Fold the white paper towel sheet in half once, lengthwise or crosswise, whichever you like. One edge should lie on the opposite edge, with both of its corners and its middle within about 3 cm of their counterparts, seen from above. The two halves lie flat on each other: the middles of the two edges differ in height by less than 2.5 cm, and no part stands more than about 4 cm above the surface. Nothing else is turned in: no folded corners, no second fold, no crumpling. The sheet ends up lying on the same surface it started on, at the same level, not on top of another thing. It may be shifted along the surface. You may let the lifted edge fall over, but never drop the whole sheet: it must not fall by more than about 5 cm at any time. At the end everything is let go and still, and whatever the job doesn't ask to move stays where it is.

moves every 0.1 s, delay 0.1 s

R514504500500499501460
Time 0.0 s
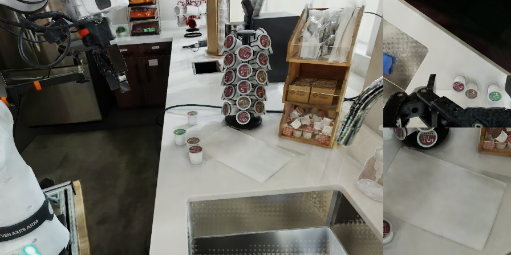C529 R448555403521597489447520582088e340493337

R529508501501499501460
R543511501501498502460
R552514499500498503473
R556515498499498504489
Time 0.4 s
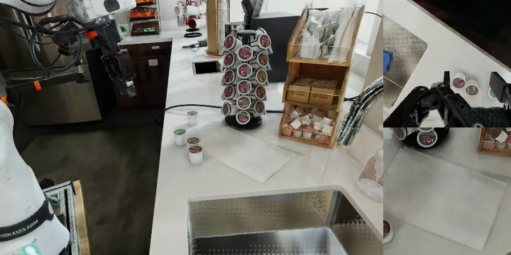C529 R454557403521597492446518582052e344490339

R557513500499498504500
R557510501499498503500
R557510501499498503500
R557510501499498503500
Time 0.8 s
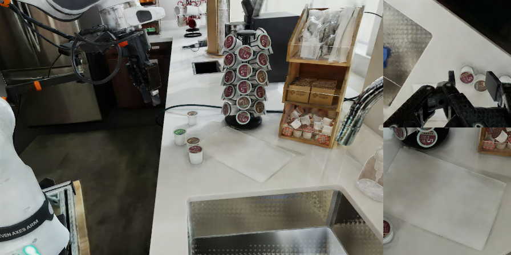C529 R468563403517598493444516582045e355481346

R557510500499498503500
R557511500499498502500
R558512500499497502500
R557513500499497502500
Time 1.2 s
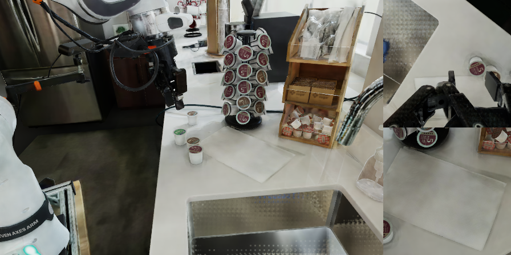C529 R482567404514599494443513581045e369475353

R557514500499497502500
R557514500499497502500
R557515499499497502500
R557516499499497502500
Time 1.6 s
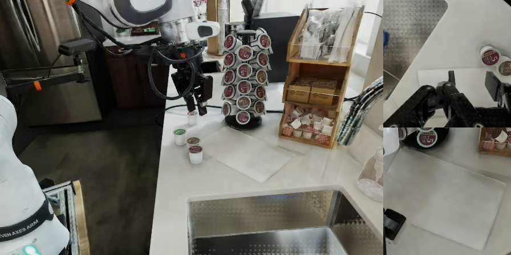C529 R495572404512599495441511580045e384472359

R557517499500497502500
R557518500500497502500
R556519501500497502500
R555520502501498503500
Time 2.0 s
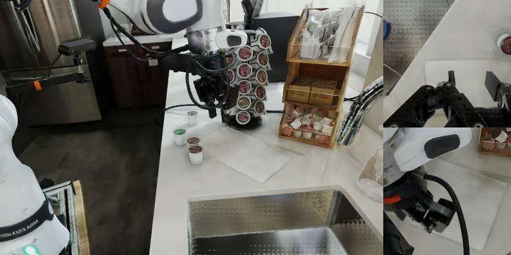C529 R509578403510599495439509578045e399472364

R554521503501498503500
R553523504502498503500
R552524505503498503500
R551526506504498503500
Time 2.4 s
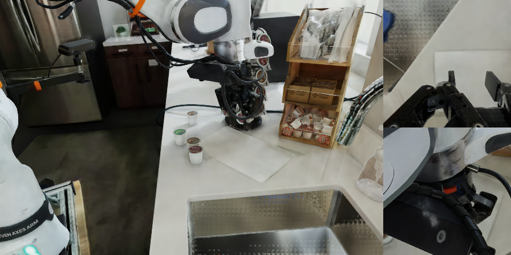C529 R523585403507600495437509577045e413476369

R550527505504498503500
R549528505503498503500
R547530505503498503500
R545532506503498503500
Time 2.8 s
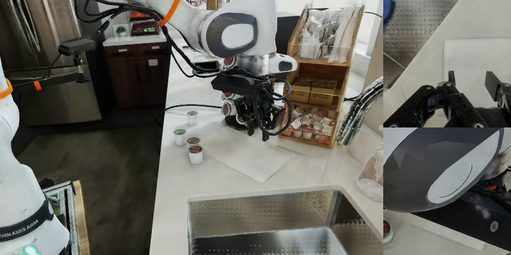C529 R535594403504600496435506576045e427482373

R542532506504498503500
R533523505504498502500
R527520505503499501500
R522517505503499501500
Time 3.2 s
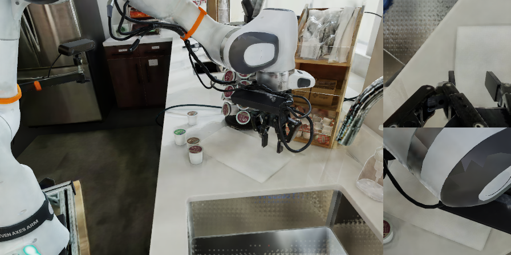C529 R544604403502600497434504575045e438489376

R518515505503499501500
R517513505503499501500
R515512504504499500500
R514509504504500500500
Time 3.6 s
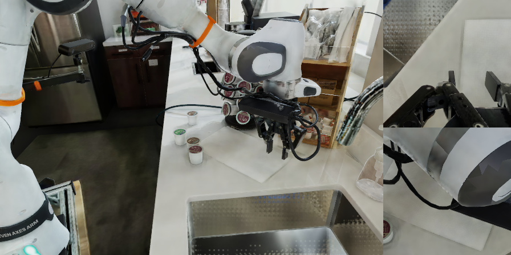C529 R547609403500600496433503574045e442493377

R513508504504500500500
R512507504503500500500
R512507505503499500500
R512507505503499500500
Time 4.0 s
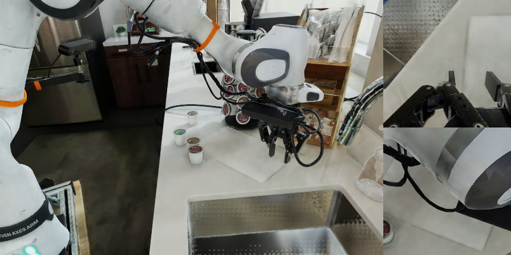C529 R549612403500600497433502574045e444495377

R511504505503499500500
R510502504504500500500
R508500504504500500500
R507498504504500500500
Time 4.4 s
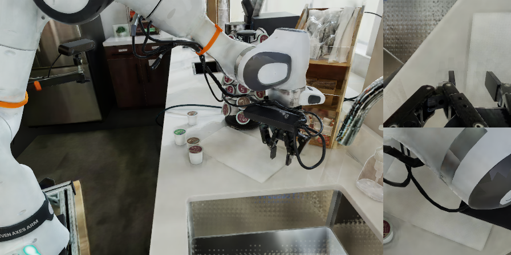C529 R550614403500600497433502574045e446497378

R507498504503500500500
R506498505503500500500
R505499504
R503500503
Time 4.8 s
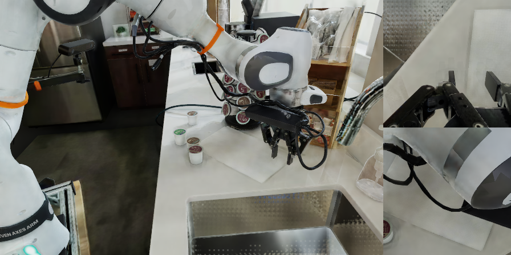C529 R551613404500600498433501574045e446497377

R502501501
hold
hold
hold
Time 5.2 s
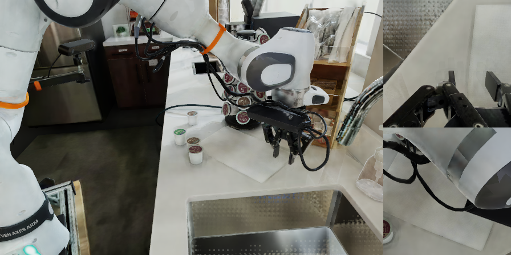C529 R552614404500600500433500574045e447498377

R498499500
R498499500
R498499499
R498499499
R498499499
R498499499
R498499499
R499498500
R499498500
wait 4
R499502501
R499505501
R499508502
R498510503
R498513504
R499515504
R499516503
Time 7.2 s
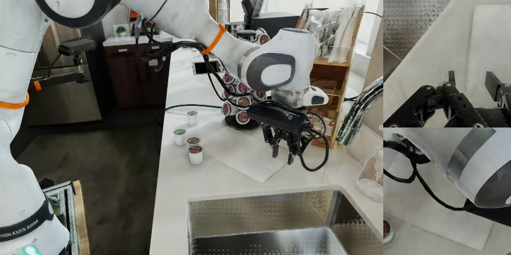C529 R552614405499600500433500574045e447498377

R500516502
R501516502
R502516502
R503516503
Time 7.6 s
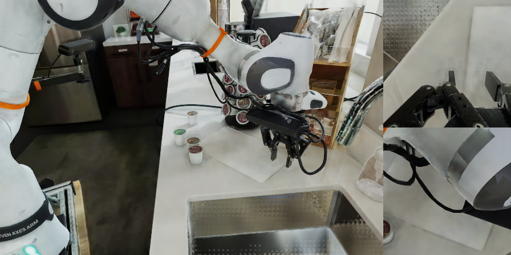C529 R551617405498600499433499574045e448499377

R503516503
R504516503
R503516503
R503517503
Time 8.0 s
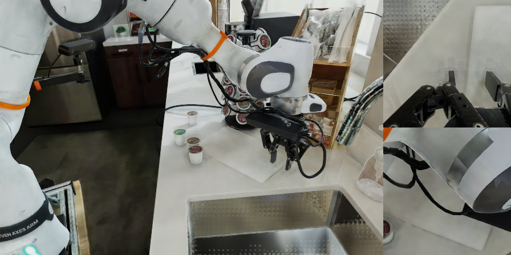C529 R551619405498600499433499574045e449500378

R503517503
R503517503
R503516503
R503516502
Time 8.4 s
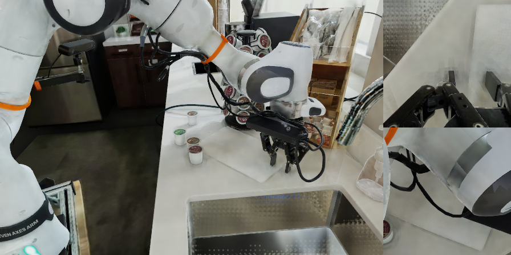C529 R551622405498600499433499574045e450501378

R500500500500500500500
hold
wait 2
R500501500500500500460
R500501500500500500460
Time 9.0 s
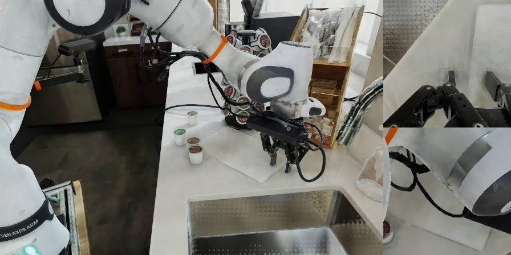C529 R551622405498600499433499574045e450501378

R500501500500500500460
R499503499500500500471
R499503499500500500487
R499503499500500500491
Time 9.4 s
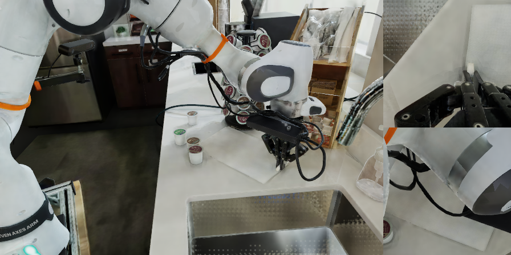C529 R551621405498600500432499574009e450501378

R499503499500500500491
R499503499500500500491
R499503499
R499502499
R500502499
R500502499
R500502499
R500502499
R500502500
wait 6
R501482499499500497491
R502462498497501494491
R504442496495500492491
R504426493492499491491
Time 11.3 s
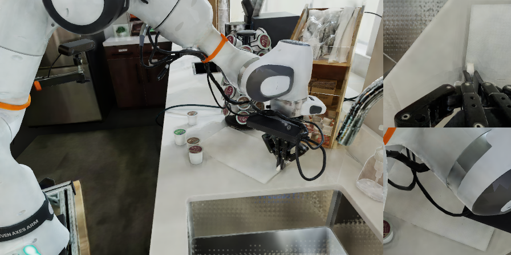C529 R552619405500600500432500574009e449500378

R502417492488498489491
R498416492485497487491
R490427498483496485491
R483438503482496484491
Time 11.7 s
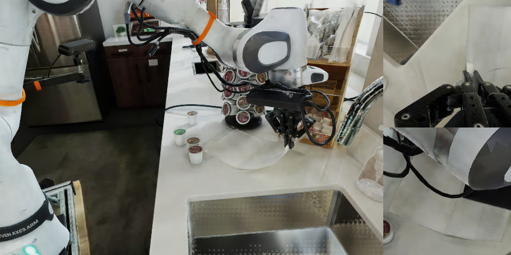C529 R555600404511599492430514570009e441493378

R475452510482496482491
R471460515482496481491
R466472519484496481491
R462480522486497481491
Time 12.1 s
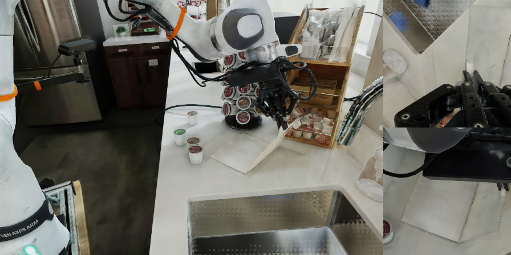C529 R550589408527593475430536561009e431486380

R468485517490498484491
R470492516492500486491
R472497516493501487491
R476498515494501488491
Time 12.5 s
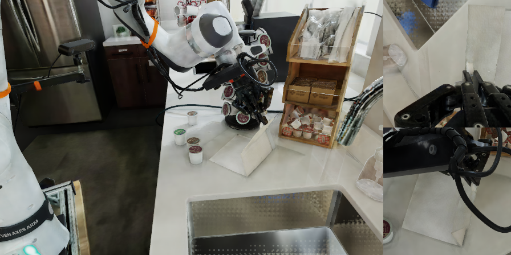C529 R539590416538586466433551554009e424482382

R475503518495501488491
R476505519495501489491
R479504517495501489491
R480508518495501490491
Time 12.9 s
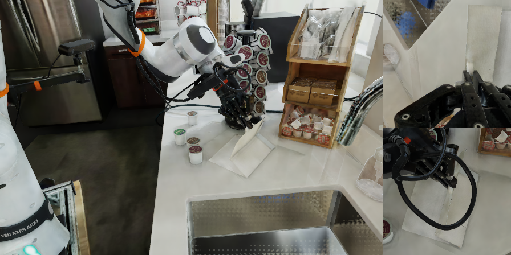C529 R530597422544582462436558551009e422482384

R482510518495501490491
R485510518495502490491
R492503513496502491491
R496500511497502492491
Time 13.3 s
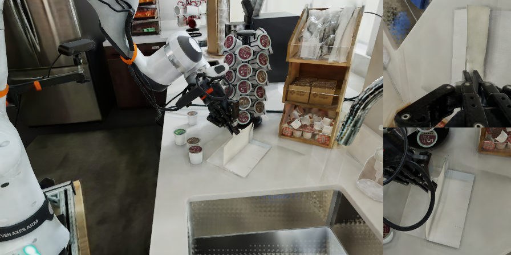C529 R522604427547578459439562549009e421483388

R497501511498501493491
R498504510498501493491
R497506510498501494491
R497508509499501494491
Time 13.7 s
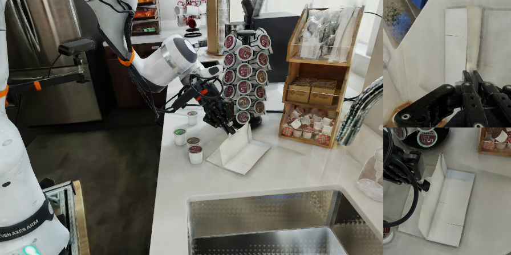C529 R519605430549576458440565547009e421484390

R498509508499501495491
R500509507499501494491
R503502508499501493491
R505496510500500493491
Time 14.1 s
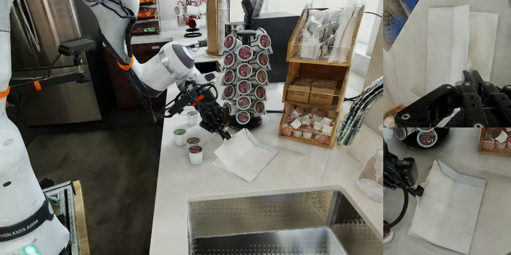C529 R516610431548576456440565547009e422485392

R506490511500500493491
R509487510500500493491
R510485509500500493491
R511485508500500493491
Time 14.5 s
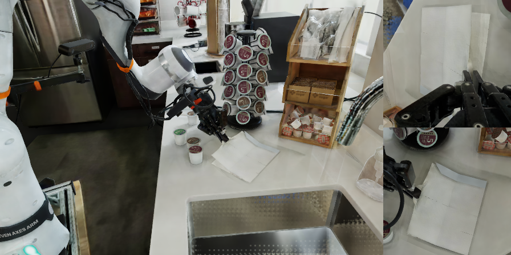C529 R514613431548576456440565547009e423486393

R511485507500500493491
R511485507500500493491
R509486506500500494491
R507489504500501495491
